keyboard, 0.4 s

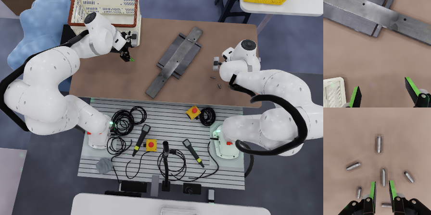R 414 1141 506, 1 100 0, 8 0 100, 28. L -165 1044 600, 42 91 0, 0 -1 -100, 88. Camera 1182, 1 97 25, 100 -1 0

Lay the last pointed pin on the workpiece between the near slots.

R> a4 f20 w6 e1
